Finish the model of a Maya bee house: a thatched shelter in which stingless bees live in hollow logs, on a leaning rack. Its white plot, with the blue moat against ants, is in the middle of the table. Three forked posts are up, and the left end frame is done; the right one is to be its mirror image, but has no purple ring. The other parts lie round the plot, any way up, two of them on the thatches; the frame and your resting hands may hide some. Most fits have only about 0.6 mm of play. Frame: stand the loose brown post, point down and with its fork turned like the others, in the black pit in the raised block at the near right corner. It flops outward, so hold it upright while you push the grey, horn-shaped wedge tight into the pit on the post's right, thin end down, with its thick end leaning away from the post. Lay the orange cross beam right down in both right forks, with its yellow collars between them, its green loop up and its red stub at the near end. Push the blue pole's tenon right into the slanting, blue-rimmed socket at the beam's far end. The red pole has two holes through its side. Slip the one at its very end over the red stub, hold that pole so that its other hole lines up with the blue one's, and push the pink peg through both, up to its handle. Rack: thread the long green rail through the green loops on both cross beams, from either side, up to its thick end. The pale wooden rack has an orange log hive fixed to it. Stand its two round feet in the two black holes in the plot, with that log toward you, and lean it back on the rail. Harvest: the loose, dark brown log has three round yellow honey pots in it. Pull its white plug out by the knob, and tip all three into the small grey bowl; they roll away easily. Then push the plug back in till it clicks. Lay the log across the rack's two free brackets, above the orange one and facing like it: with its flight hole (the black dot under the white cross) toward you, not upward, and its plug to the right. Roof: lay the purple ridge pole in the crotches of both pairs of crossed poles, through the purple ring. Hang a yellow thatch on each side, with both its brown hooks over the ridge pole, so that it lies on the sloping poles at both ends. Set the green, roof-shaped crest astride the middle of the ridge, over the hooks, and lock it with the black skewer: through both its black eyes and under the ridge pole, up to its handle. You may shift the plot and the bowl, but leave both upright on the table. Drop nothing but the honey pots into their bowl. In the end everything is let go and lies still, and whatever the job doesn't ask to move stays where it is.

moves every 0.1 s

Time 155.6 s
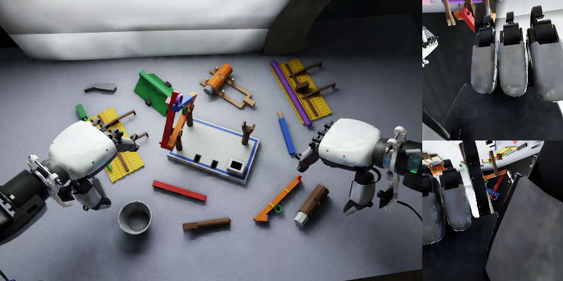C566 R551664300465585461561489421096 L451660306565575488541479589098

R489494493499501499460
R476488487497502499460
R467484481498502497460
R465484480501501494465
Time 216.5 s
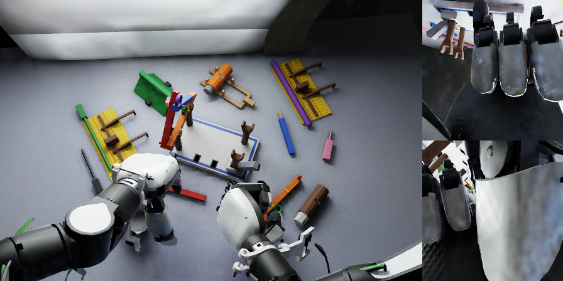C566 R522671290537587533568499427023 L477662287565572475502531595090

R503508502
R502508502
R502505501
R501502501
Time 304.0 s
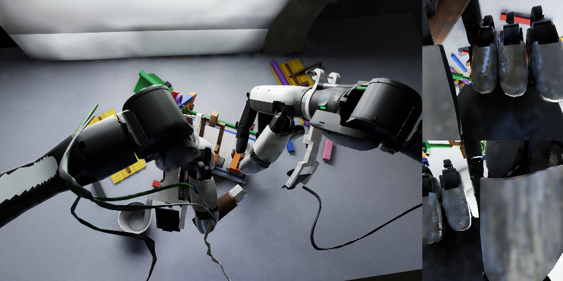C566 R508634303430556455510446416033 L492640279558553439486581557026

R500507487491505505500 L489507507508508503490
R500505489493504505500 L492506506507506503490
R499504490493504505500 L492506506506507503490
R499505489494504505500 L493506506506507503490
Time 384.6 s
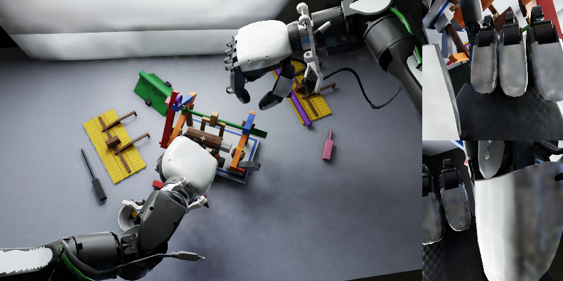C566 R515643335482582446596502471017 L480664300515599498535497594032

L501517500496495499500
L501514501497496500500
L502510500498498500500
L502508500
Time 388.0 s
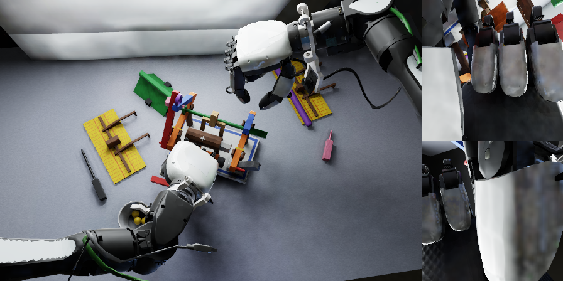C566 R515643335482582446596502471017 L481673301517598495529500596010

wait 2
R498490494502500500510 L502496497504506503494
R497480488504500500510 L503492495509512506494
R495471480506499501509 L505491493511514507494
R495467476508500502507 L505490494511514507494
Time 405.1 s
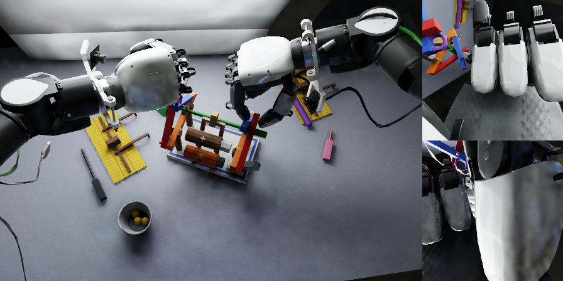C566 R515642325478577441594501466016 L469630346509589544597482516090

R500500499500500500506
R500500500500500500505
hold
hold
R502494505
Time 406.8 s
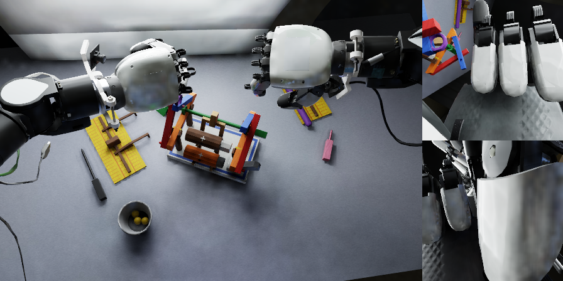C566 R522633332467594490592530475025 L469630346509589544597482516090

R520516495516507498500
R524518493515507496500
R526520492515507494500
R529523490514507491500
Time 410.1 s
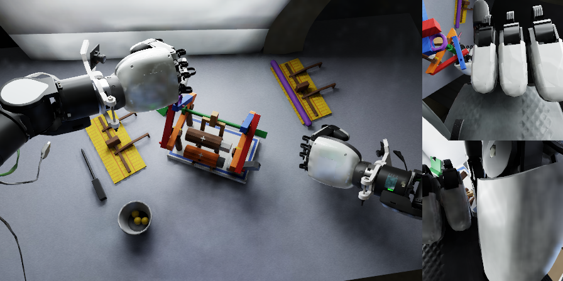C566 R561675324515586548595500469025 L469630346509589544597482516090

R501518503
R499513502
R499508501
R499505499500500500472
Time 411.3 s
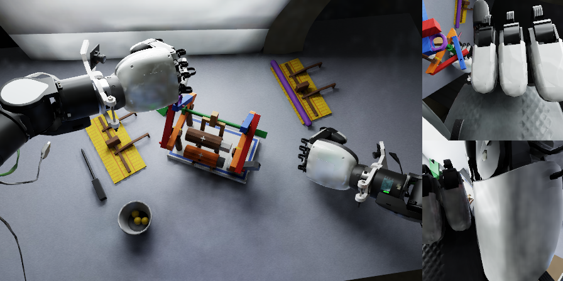C566 R561679325515585550595501470012 L469630346509589544597482516090

R498491502
R499483502
R500476502
R501481502
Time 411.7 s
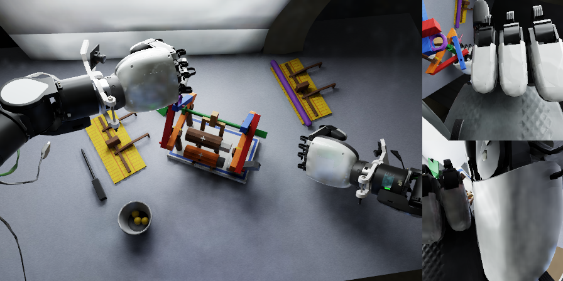C566 R560675325515587547595500470012 L469630346509589544597482516090

R502490503
R502497501
hold
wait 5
R496493499502494497493 L506504506497500500500
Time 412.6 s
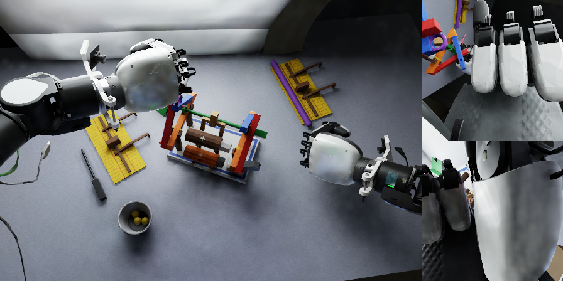C566 R560673325516586548596498471012 L469631346509590543597482516090

R492485498503487493493 L513509512495501501500
R489480499504485492493 L524510517492502501500
R491478502506486492493 L533510517489502501500
R494484503504490495493 L530506513493502501500
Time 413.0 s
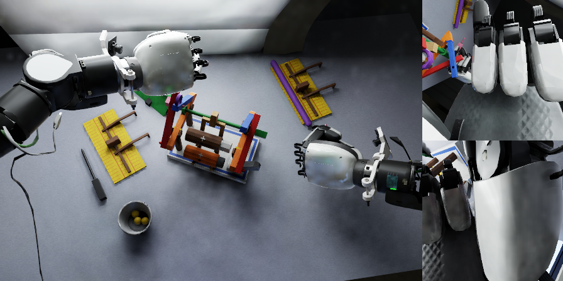C566 R556668323514583554599490490012 L476634352509595531597485519090

R493485502504489495493 L533505512494502503500
R490484501505486493493 L534506513491501504500
R492486501504490495493 L528503513495501504500
R490484501504489496493 L530503509498500505500
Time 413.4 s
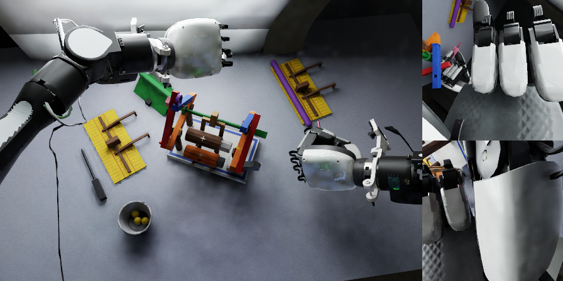C566 R552664322511580560598482507012 L487636356505598521597490521090

R487483499505485494493 L532505506497498507500
R485481500506483493493 L522503506499499506500
R484481500506483493493 L513499503502502503500
R485481500507482493493 L503500500
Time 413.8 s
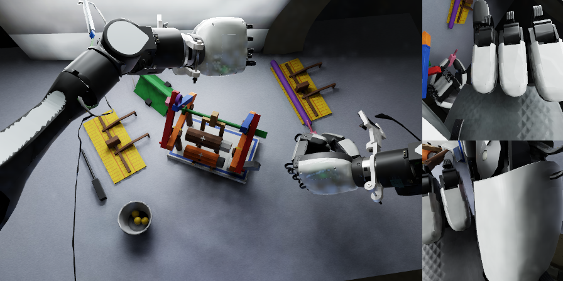C566 R547659321505575566591470528012 L495637357500598519598496521090

R486482500506482492493 L497501501
R486485499505483492493 L497501501
R485485499506483492493 L498501501
R486486498505483491493
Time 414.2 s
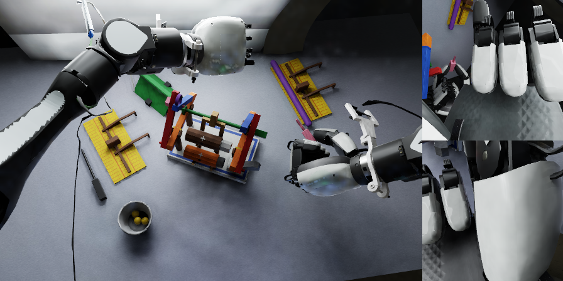C566 R544654320498570572577455545012 L494637358499598520598496522090

R488487498505483491493
R488487500505483491493
R489488499505483490493
R489488499504483490493
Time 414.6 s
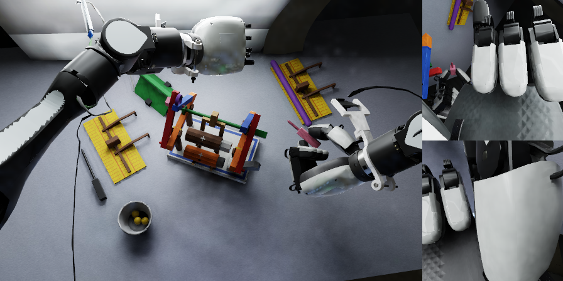C566 R541650319492565575557441557012 L494637358499598520598496522090

R489489499504483490493
R487489499504483490493
R486490498504483491493
R484492497503484493493
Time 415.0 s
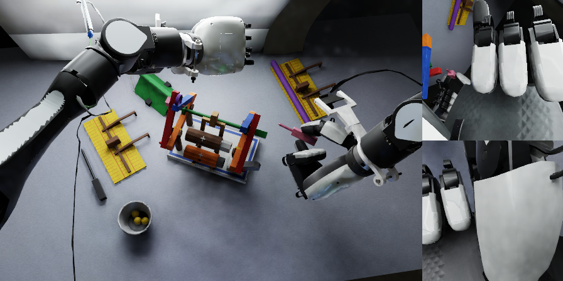C566 R537647319484563576535431564012 L494637358499598520598496522090

R484495497501486495493
R486497497501489496493
R492498499501494498493
R493499501
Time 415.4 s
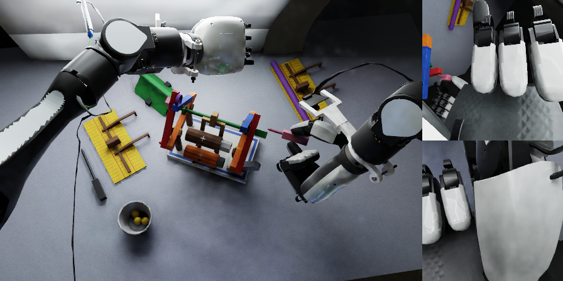C566 R533646317477563574523429567012 L494637358499598520598496522090

R493500502
R492500503
R491500503500499499493
R492500503
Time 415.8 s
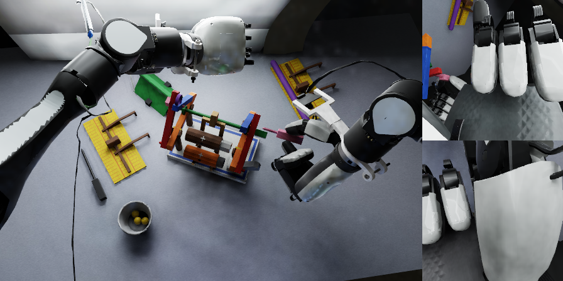C566 R531646318477563574522429567012 L494637358499598520598496522090

R495499502
R498500501
hold
hold
R500501500499500501493
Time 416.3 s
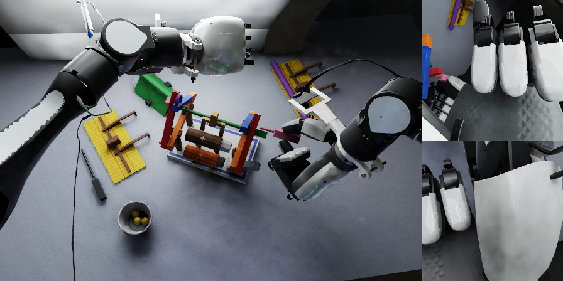C566 R530646319476563574522429567012 L494637358499598520598496522090

R501503499499501502493
R497501501
R494499502
R494498503
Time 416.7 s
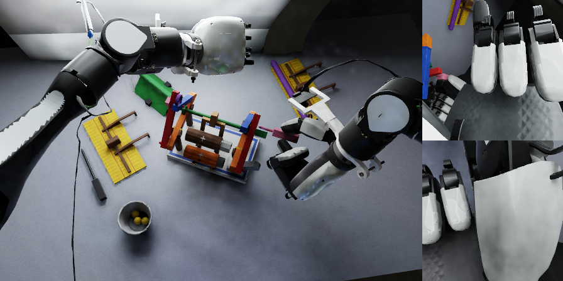C566 R529646319477563574523430567012 L494637358499598520598496522090

R494501500
R495504498
R495502500
R495499502
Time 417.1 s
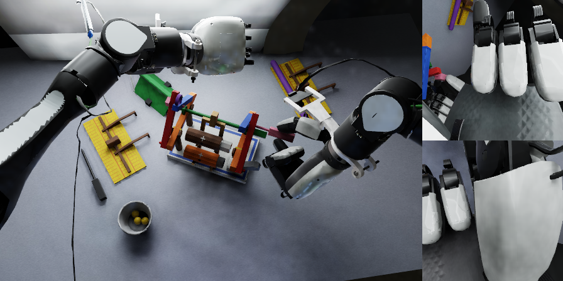C566 R527646319476563574524430567012 L494637358499598520598496522090

R495498502
R498499501
hold
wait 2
R500497498
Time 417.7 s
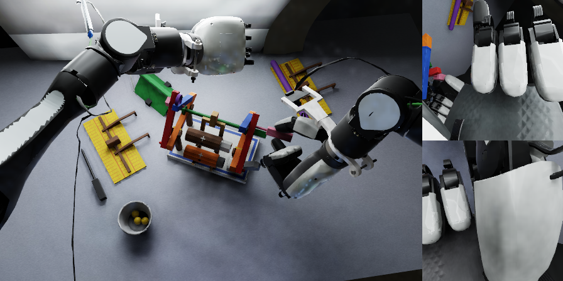C566 R526646319476563574523430567012 L494637358499598520598496522090

R501494496
R499491494
R496490494
R495491494
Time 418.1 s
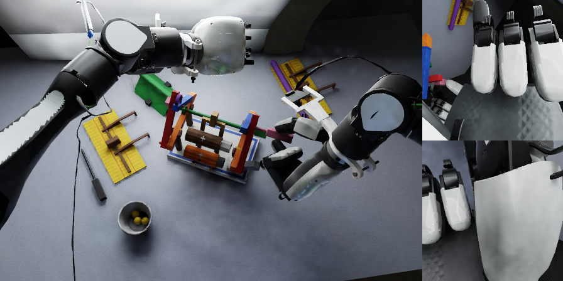C566 R526643318477564574523430568012 L494637358499598520598496522090

R495492495
R497495497
R499498499
hold
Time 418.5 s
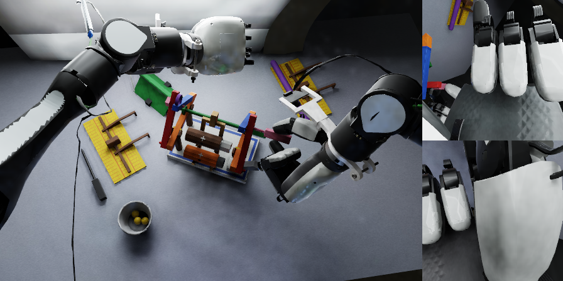C566 R525642317476563574523430568012 L494637358499598520598496522090

hold
R498500501
R495500502
R493500502
R491499502
R494499502
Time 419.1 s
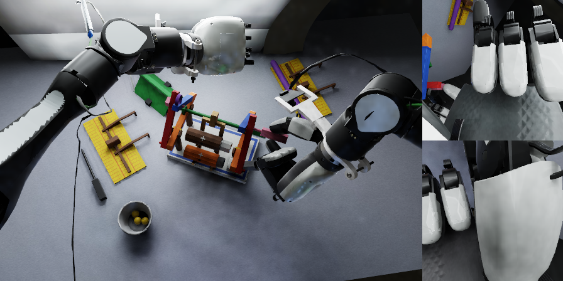C566 R523642317476563574523430568012 L494637358499598520598496522090

R496502502
R498504502
R497502502
R495498503
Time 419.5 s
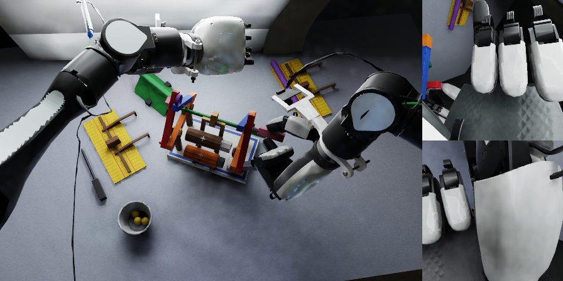C566 R522642318476563574523430568012 L494637358499598520598496522090

R496498502
R497499501
hold
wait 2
R497500502
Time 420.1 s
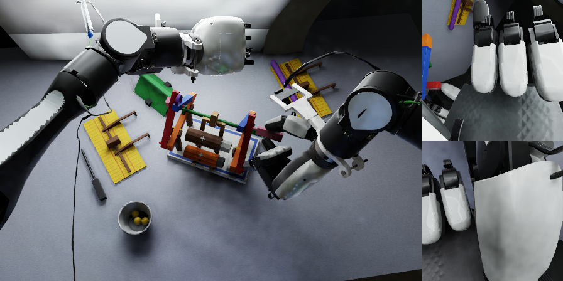C566 R521642318476563574523430568012 L494637358499598520598496522090

R494500503501499501493
R494500503
R494500502
R493500503
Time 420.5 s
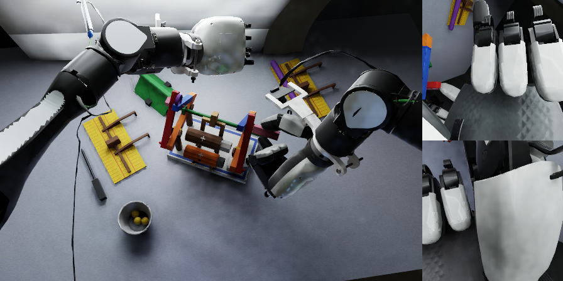C566 R519642319476563574523430567012 L494637358499598520598496522091

R494500502
R496500501
R497499501
R497499501
R497500501
R497500501
R497499501
R497499501
R497499501
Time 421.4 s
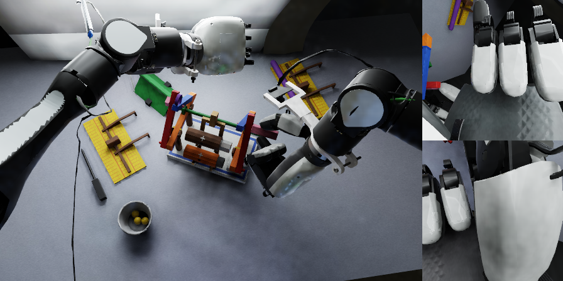C566 R519642319476563574523430568012 L494637358499598520598496522091

R498499501
hold
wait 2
R501502498
R503503496500500501493
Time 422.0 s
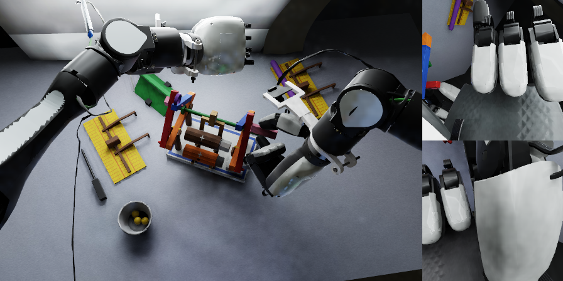C566 R519642319475562574523430567012 L494637358499598520598496522091

R504503497
R506503497500501504493
R507503496501501507493
R509503496502501507493
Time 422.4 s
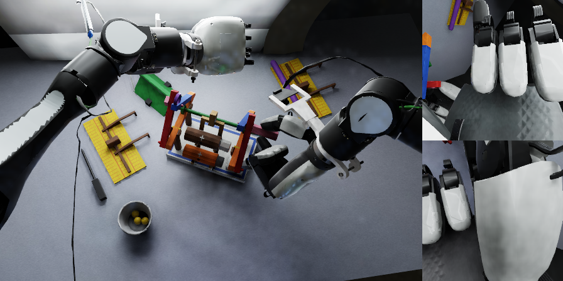C566 R519643319471559576528430565012 L494637358499598520598496522091

R509503496502501506493
R507503496
R506502497
R505502497
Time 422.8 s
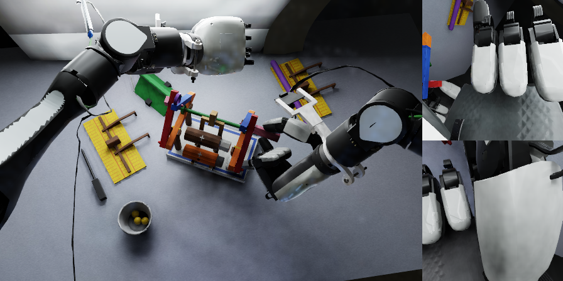C566 R520643319468555577532430564012 L494637358499598520598496522091

R505502497
R505502497
R505501497
R504501497
R503501497
